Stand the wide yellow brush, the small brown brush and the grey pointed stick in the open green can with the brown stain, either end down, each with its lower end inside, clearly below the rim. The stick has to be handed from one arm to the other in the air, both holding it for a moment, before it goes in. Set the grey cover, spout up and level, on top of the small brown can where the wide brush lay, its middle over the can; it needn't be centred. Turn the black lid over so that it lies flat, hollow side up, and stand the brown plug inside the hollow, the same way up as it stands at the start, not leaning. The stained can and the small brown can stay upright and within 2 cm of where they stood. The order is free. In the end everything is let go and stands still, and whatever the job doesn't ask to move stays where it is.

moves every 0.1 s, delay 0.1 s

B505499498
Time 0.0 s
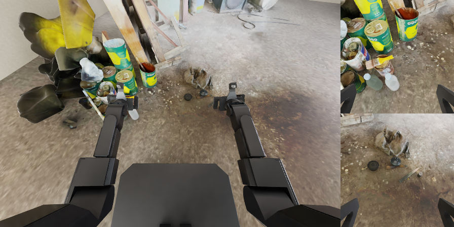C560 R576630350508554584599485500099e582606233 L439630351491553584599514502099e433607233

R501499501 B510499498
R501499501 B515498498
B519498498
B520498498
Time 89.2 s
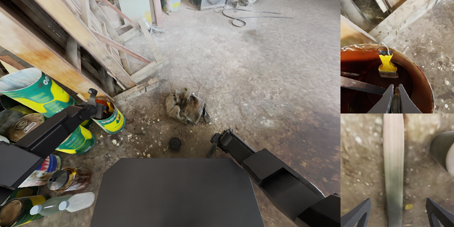C560 R577691300502600500575499434069e593596245 L406636341510575565597506478007e382569241

R500499505 L512506507500501499494
R500498505 L512503507
R500498505 L512502508
R500498505 L512503507
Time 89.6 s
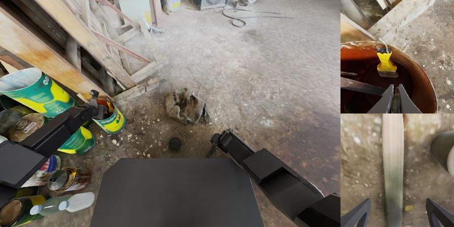C560 R577691300502600500575499434069e592596245 L405638341510576565597506478007e383570242

R501498505 L512503507
R500498505 L512501506
R500497505 L511499506
R500497505 L511499507
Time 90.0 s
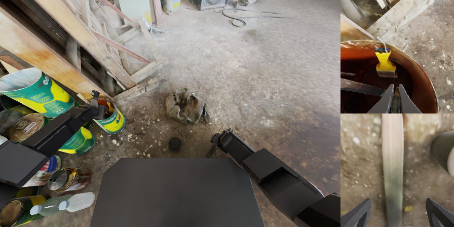C560 R577691300502600500575499434069e592596245 L406640341510576565597506478007e383570242

R500497505 L511498507
R500497505 L511499506
R500497505 L511498506
R500497505 L511499506
R500497505 L511498506
R500498503 L511498506
R500498502 L511498506
L511498506
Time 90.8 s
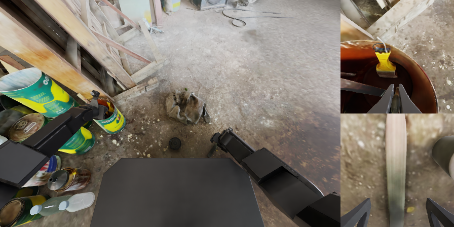C560 R577691301502600500575499434069e592596246 L406640341510576565597506478007e383570242

L511498507
L510498506
L506499503
L503499502
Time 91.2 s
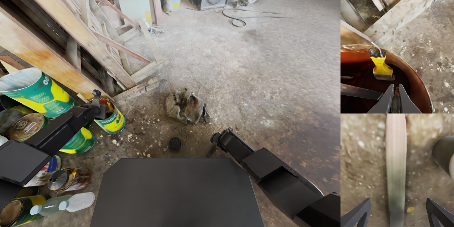C560 R577691301502600500575499434069e592596246 L408639342511575565597505478007e384571243

L503499502
L503499502
L503499502
L503499502
L503499502
L503499501
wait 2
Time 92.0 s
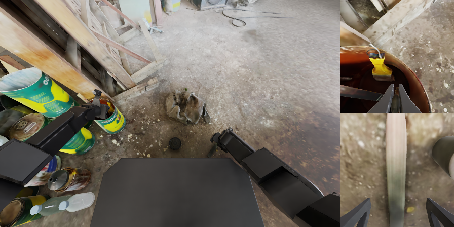C560 R577691301502600500575499434069e592596246 L408639343511575565597505478007e384571243

hold
R501500500499500500490
R501501500499500500490
R500503500500500500495
R500507497
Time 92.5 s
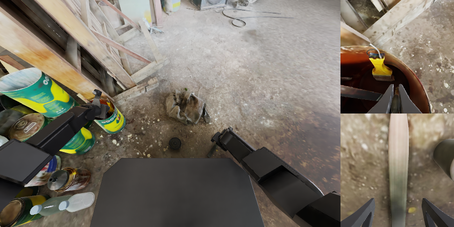C560 R577691303501600501575500434059e592596246 L408639343511575565597505478007e384571243

R499509495
R498508496
R498505498
R498504499
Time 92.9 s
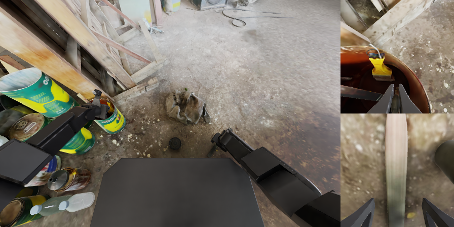C560 R577693302502600500575499434059e591596247 L408639343511575565597505478007e384571243

R498503499499501501460 L500500500500500500518
R497502498499501501460 L500500500500500500518
R498501498499500500460 L500500500500500500515
R498501497499500500475
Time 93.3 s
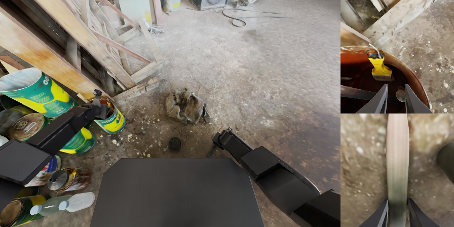C560 R577693302501600501575499434021e591596248 L409639343511575565597505478022e384571243

R498502497499500500479
R498502497499500500479
R498501497499500500479
R497496498 L500496499
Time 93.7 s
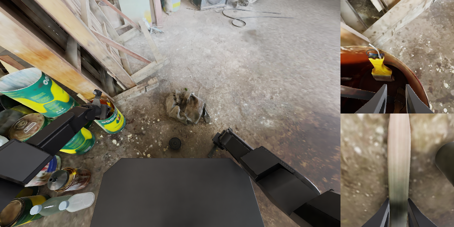C560 R578693302502600500575499434021e591596248 L409639343511575565597505478023e384571243

R497492498 L500492499
R498480502502498500490 L499484497
R499469507505496500490 L497476495
R504458516509491499490 L494466494
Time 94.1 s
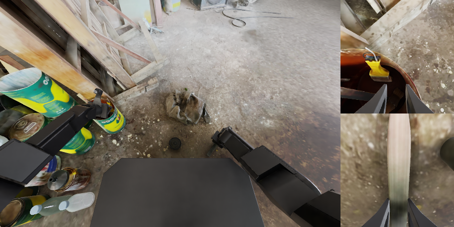C560 R574686305499600502575502433021e593595247 L412635343513575565597504477023e383570243

R506455520512488498490 L489464490
R496458524515486499490 L498465489500502501537
R487464522515486500490 L507468489500503500537
R479474514514486500490 L518473489500505499524
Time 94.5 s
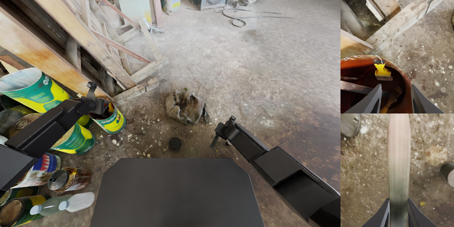C560 R573670316498598521584513447021e600592244 L412623341513575565597504476054e380566240

R477480511514486499490 L525478489500506498506
R486490502508491499490e500502490 L516487491499504499500
R487492501507492499490e499502491 L518489491499505499500
R482490505510490499490 L524490491498506498500
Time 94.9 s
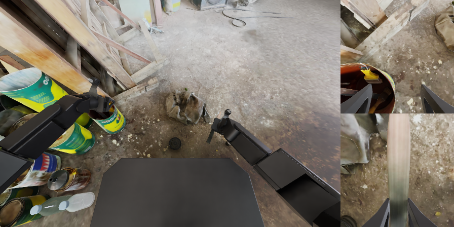C560 R566664322494593535590520462021e601592243 L421617339519574564595502470059e379565239

R483489506509491499490 L524489492499505498500
R479488507509491500490 L526489493500506498500
R476488509511489500490 L532487494500507497500
R478490506509491500490 L530488495500506497500e507508503
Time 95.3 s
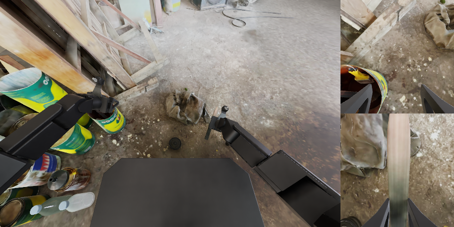C560 R561659327490588547594524475021e601592242 L429614336524575561593500464059e379565240

R478489506509491499490 L532486497500506496500e508510504
R474486509511489500490 L533485496500506497500
R475489506509490501490 L527485498501505497500
R476489507510491500490 L530483498502506497500
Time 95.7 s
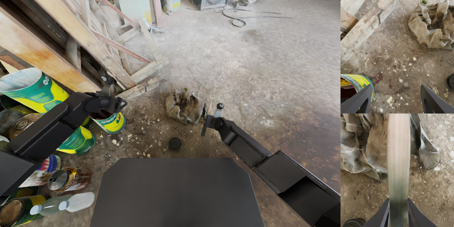C560 R553654331483580557596527490021e600592243 L441610334532575558590495456059e382569241

R473485511512489499490 L532486495500506497500
R475488509509491500490 L530487496500506497500
R473487506509491501490 L531486496500506497500
R470486502512489500490 L531486495500506497500
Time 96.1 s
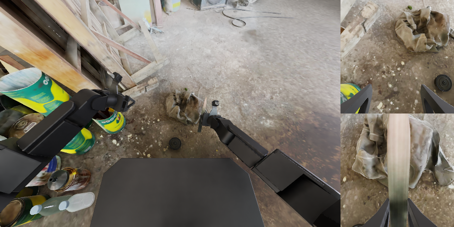C560 R545649336475570567596528506021e600592244 L452606332538575554586492450059e385572245

R473489499509490500490 L530486496501506497500
R471488496509490500490 L530486496500506497500
R468484496512489500490e493504496 L532485495500506497500
R470486494509491501490e493504496 L529486497501506497500
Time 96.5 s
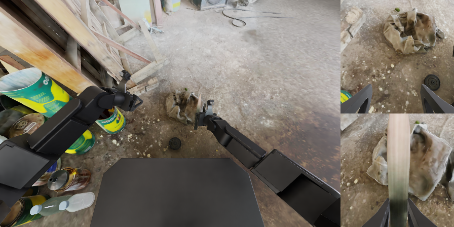C560 R536643336466560573594523524021e599592245 L464602331545573551582489443059e389574249

R470488492509492502490 L531486495500507497500
R469487491511489501490 L530487495499506497500
R472492489508490500490 L529486496501505496500
R470490490510490500490 L530487494500506497500
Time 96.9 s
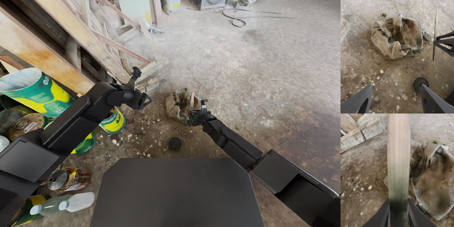C560 R527638336458550576591522536021e598593245 L474598329551572548577487438059e393577254

R465486490513488500490 L531488494499507498500
R471492489507491500490 L526488498501505497500
R470489492508491501490 L523493499501504497500
R466482494513488501490 L520499499499503499500
